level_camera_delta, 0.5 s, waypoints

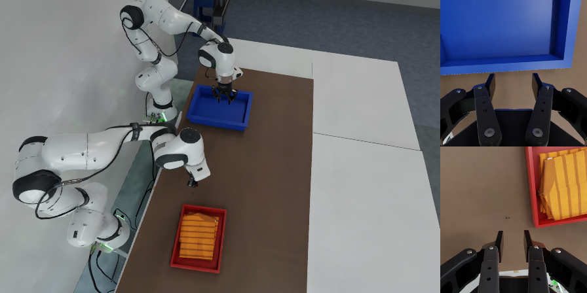R -99 1063 491, 0 100 -3, -28 -3 -96, 29. L 30 1060 968, 1 100 0, 97 -1 -25, 53. Camera 1270, 1 84 54, 100 -1 0

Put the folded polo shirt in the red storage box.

R491506501504500500501 L500500500500500500499
